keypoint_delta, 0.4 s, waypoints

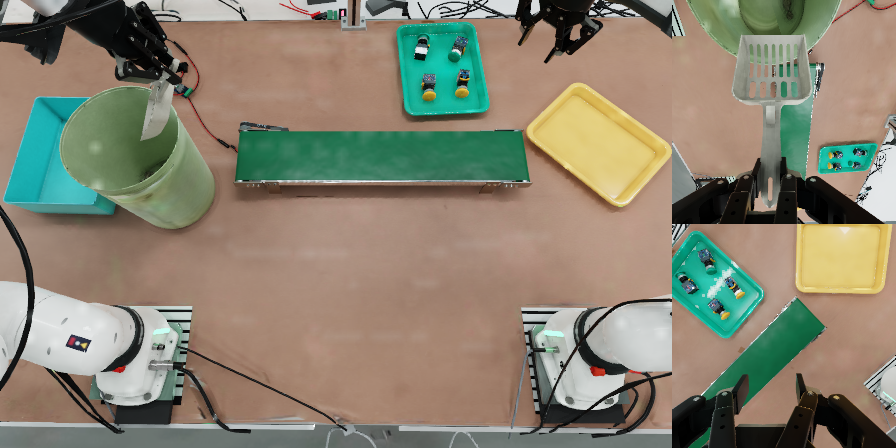R 358 602 540, 0 100 0, 70 0 -71, 55. L -279 540 447, 42 91 1, 3 -2 100, 22. Camera 1034, -2 95 32, 100 2 0

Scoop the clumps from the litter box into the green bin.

R499500501504501496498500503 L682564540392522477393521521
